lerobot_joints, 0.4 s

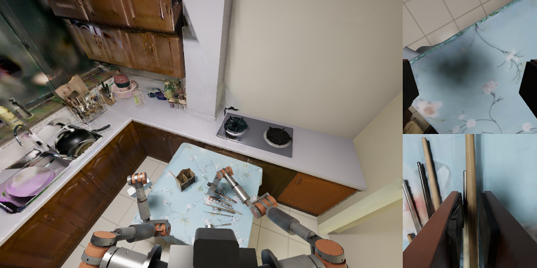R joints -44 101 74 -40 9 78 -31, 529 -32 44, 8 13 -99, 88 -48 1, 11. L joints -113 -106 73 -119 23 121 -26, 448 460 175, 24 1 -97, 65 -75 15, 72. Camera -71 32 1318, 69 3 -72, 3 -100 0
{"right_j1.pos": -44.1, "right_j2.pos": 101.0, "right_j3.pos": 74.2, "right_j4.pos": -39.6, "right_j5.pos": 9.5, "right_j6.pos": 77.6, "right_j7.pos": -31.3, "right_grip.pos": 15, "left_j1.pos": -113.1, "left_j2.pos": -105.8, "left_j3.pos": 73.0, "left_j4.pos": -119.0, "left_j5.pos": 23.1, "left_j6.pos": 121.0, "left_j7.pos": -26.4, "left_grip.pos": 100}

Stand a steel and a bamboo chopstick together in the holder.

{"right_j1.pos": -48.0, "right_j2.pos": 98.2, "right_j3.pos": 72.3, "right_j4.pos": -60.4, "right_j5.pos": 15.7, "right_j6.pos": 80.1, "right_j7.pos": -26.4, "right_grip.pos": 10, "left_j1.pos": -113.1, "left_j2.pos": -105.8, "left_j3.pos": 73.0, "left_j4.pos": -119.0, "left_j5.pos": 23.1, "left_j6.pos": 121.0, "left_j7.pos": -26.4, "left_grip.pos": 100}
